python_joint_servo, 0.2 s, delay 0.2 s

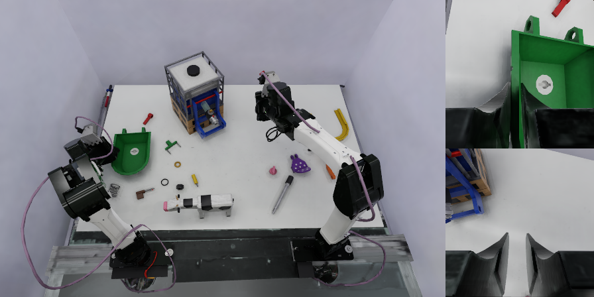R joints 25 101 82 -14 8 7, 463 -110 214, 83 23 -52, 26 -97 -1, 19. L joints 33 104 45 22 35 -1, 397 455 46, 87 -12 -48, 8 -93 37, 9. Camera -169 60 981, 52 -3 -86, -3 -100 2
right.servo_j([0.440, 1.754, 1.432, -0.247, 0.138, 0.116])
right.gripper.move(0.019)
left.servo_j([0.573, 1.822, 0.793, 0.386, 0.619, -0.022])
left.gripper.move(0.009)

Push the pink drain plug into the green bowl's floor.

right.servo_j([0.440, 1.754, 1.434, -0.247, 0.138, 0.116])
left.servo_j([0.572, 1.738, 0.824, 0.298, 0.627, -0.023])
left.gripper.move(0.000)
